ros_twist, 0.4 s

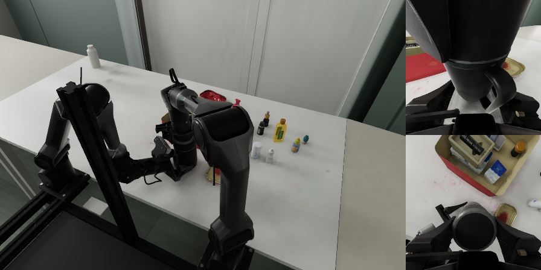R 251 -32 125, 25 7 -96, 46 -89 5, 77. L 241 -28 26, 80 -48 -35, -52 -86 -2, 79. Camera -285 -358 703, 67 32 -67, 43 -90 0

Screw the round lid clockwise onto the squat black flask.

right_twist: {linear: {x: -0.001, y: 0.002, z: 0.002}, angular: {x: -0.02, y: -0.01, z: -0.09}}
right_gripper: {position: 0.060}
left_twist: {linear: {x: 0.000, y: -0.001, z: -0.001}, angular: {x: 0.00, y: 0.00, z: 0.00}}
left_gripper: {position: 0.065}
